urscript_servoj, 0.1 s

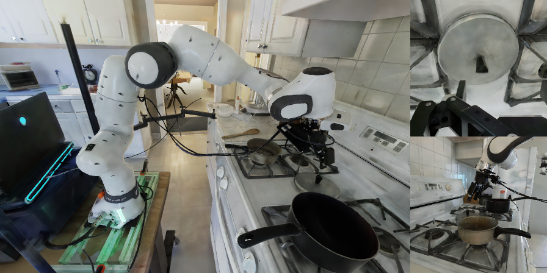R joints 1 21 -3 -95 10 137 -11, 748 -4 122, 35 9 -93, -11 99 5, 83. Camera 322 -503 496, 2 88 -48, 100 -2 1
servoj([0.0172, 0.3642, -0.0527, -1.6648, 0.1760, 2.3857, -0.1968])
rq_move(0)

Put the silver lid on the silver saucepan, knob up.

servoj([0.0263, 0.4306, -0.0711, -1.5769, 0.1241, 2.3631, -0.1830])
rq_move(1)
